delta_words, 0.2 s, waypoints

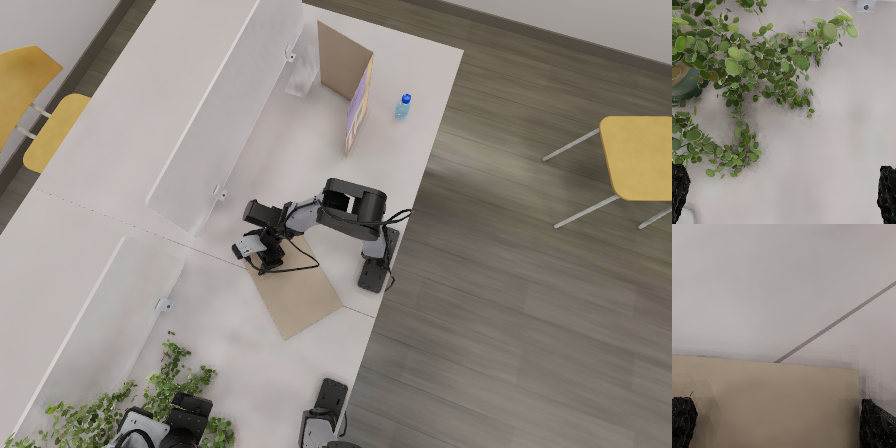R -237 1041 197, -53 71 -47, -57 11 81, 80. L -300 752 -168, -43 89 16, 35 0 94, 94. Camera 1059, 0 96 29, 100 0 0

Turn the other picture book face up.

R right 16 up 3 near 39 tipnear 2 ccw 5 tipright 2 close 1 L right 0
